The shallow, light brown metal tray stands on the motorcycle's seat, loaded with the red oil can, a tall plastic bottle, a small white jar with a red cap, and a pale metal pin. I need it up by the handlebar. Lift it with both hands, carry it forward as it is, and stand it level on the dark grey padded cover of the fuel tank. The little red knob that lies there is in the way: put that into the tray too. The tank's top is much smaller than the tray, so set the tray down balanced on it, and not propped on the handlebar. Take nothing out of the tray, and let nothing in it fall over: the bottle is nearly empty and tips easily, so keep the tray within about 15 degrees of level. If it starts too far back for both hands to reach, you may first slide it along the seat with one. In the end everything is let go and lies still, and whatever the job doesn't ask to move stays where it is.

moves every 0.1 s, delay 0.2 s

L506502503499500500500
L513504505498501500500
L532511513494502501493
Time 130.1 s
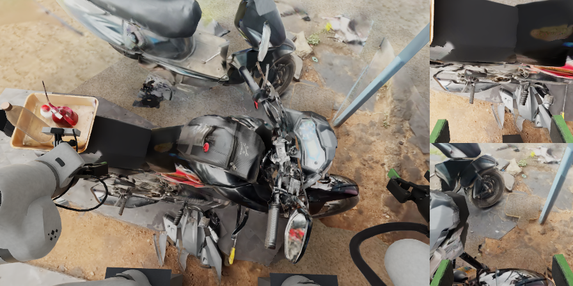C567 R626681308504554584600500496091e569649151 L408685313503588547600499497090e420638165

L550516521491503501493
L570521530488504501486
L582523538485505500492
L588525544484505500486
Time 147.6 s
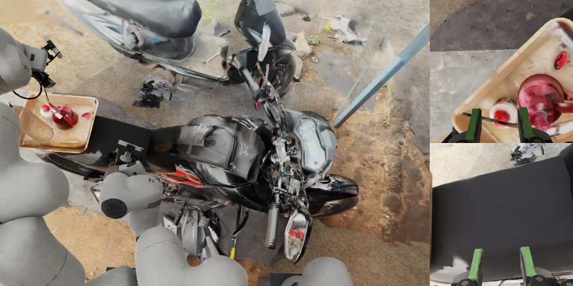C567 R405746347475564572586549486038e494661228 L340708404493596529569525432038e393636277

L458492525515476474500
L456502524514477474500
L455507523514477474500
L455515520514479474500
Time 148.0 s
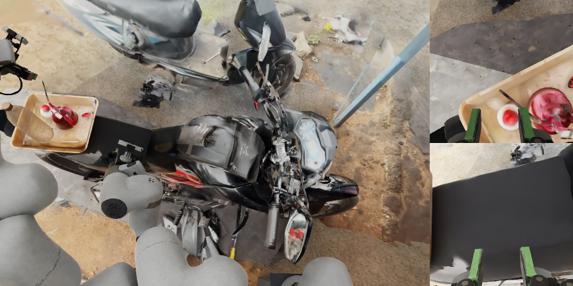C567 R405746347475564572586549486038e494661228 L324701407504590543590515459038e384641277

L455519518513481475500
L455524513513483476500
L456527509512485477500
L459531502511487478500
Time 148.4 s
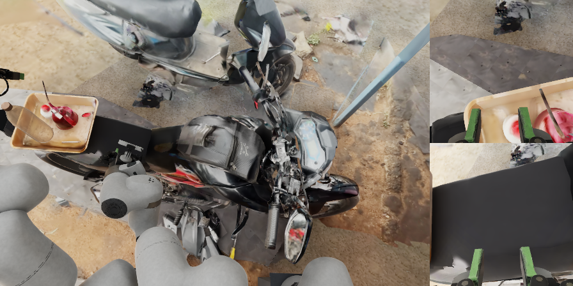C567 R405746347475564572586549486038e494661228 L310707408513584553598497481038e375650278

L462533497510489479500
L468535492509492481500
L473536488509495482500
L482536489508497485500
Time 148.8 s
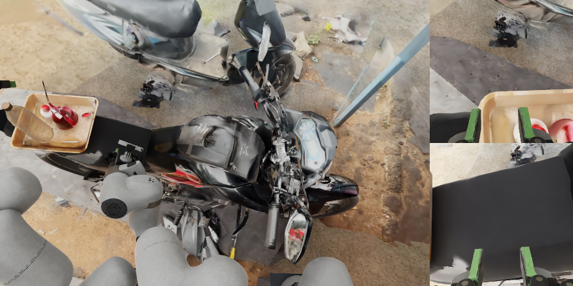C567 R405746347475564572586549486038e494661228 L297719404519578560598481494038e366659277

L488537491507499488500
L497534498507501492500
L503531504506502494500
L506523509506502496500
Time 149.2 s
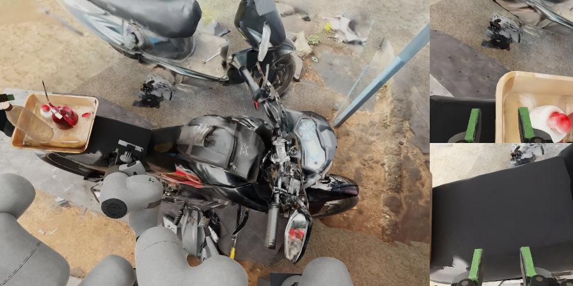C567 R405746347475564572586549486038e494661228 L291732398524574563595470498038e361665275

L506517511506502497500
L503508511506501498500
L501503510506501498500
L500499510506501499500
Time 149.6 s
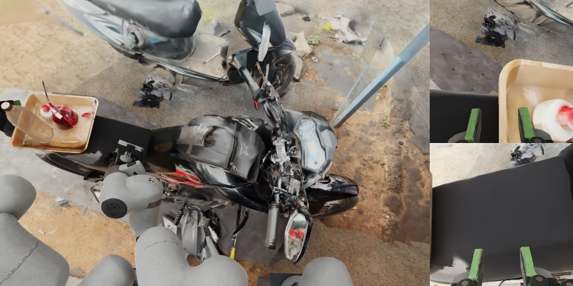C567 R405747347475564572586549486038e494661228 L293738398527574562595468497038e360668275

L499499510506501499500
L499499509506501499500
L499499509506500499500
L498500508505500499500
L498500506504500499500
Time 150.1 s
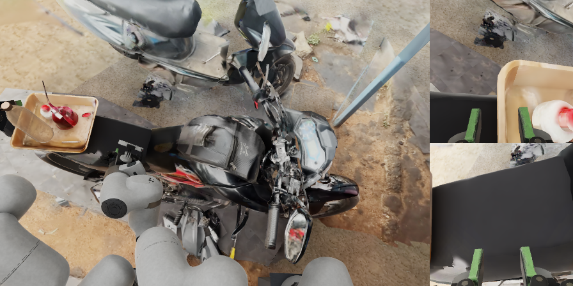C567 R405747347475564572586549486038e494661228 L293738398528572563594467496038e360669275

L498500504
L497499502
L498499501
hold
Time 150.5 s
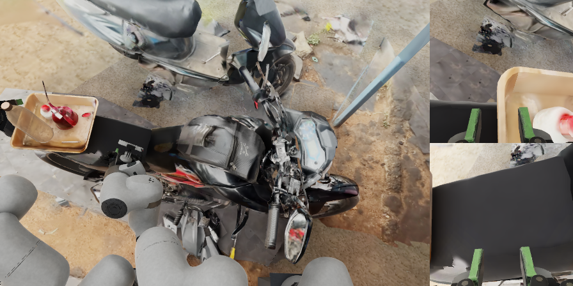C567 R405747347475564572586549486038e494661228 L293739400528570566594467495038e359671276

hold
L502499499
L502500499
L502500498
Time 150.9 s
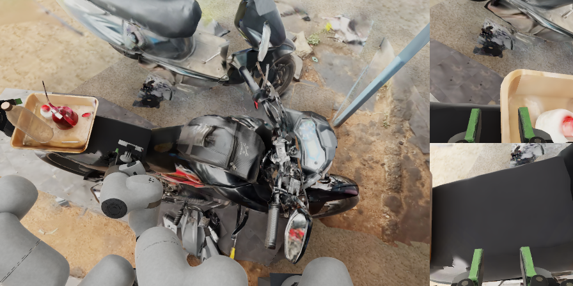C567 R405747347475564572586549486038e494661228 L292738400529569566594467494038e359672276

L502500498
L502500498
L502500498
L502500498
L502500498
L502500498
L502500498
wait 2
L502502500
L503505501
L506513504
L509521508
L511527512
L511531516
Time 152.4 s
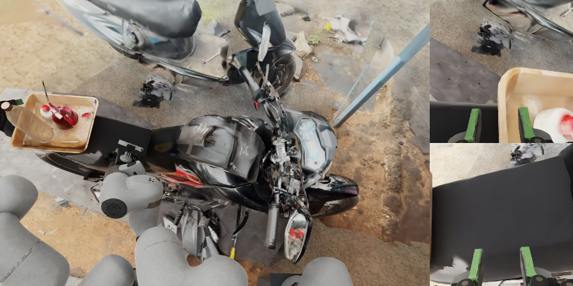C567 R405747347475564572586549486038e494661228 L293740400529570566594466494038e359672276

L508529517
L506526516502499503500
L502518514502499503500
L499512511502499503500
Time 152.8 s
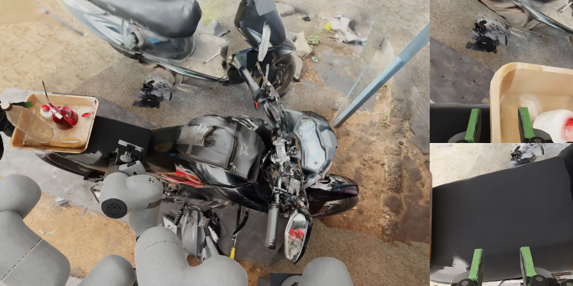C567 R405747347475564572586549486038e494661228 L298748403531570564593464493038e359674277

L497507509502498502500
L495504509502498502500
L495503509502498503462
L495503508502498503462
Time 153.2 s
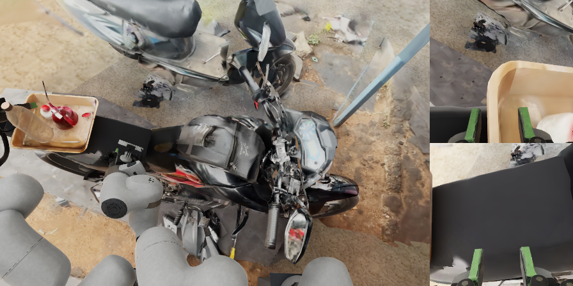C567 R405746347475564572586549486038e494661228 L299751403532570565593464493038e360676278

L495503508501498503462
L496503508501498502480
L498503507501499502490
L498502507501499502490
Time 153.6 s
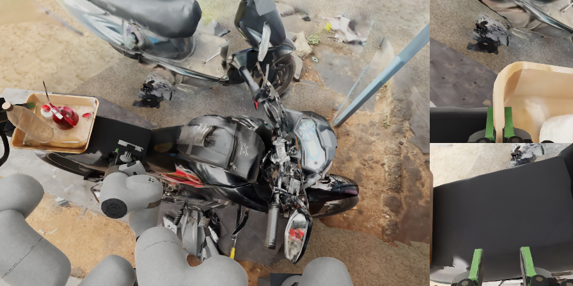C567 R405746347475564572586549486038e494661228 L299751404530570565593465494010e360676278

L498502507501499501490
L498502505
L498501503
L498501502
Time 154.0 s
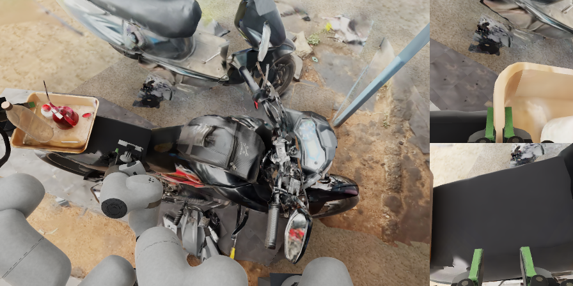C567 R405746347475564572586549486038e494661228 L299751405529569566594466494010e360676279

L498501501
L498501500
L498501499
L498501499
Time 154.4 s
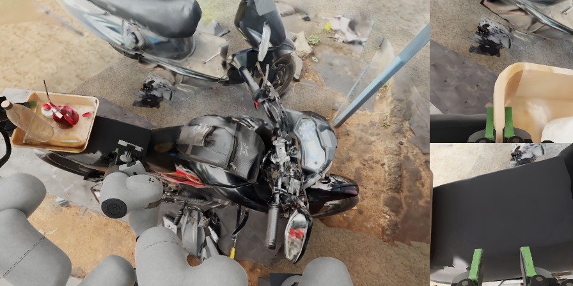C567 R405746347475564572586549486038e494661228 L299751406529569566594466494010e360677279

L498501499
L498501499
L498501499
L500499498
L501497498
L509494497499500500490
L517491496
L530492494499502501490
L543493491499503500490
L554494487498505500490
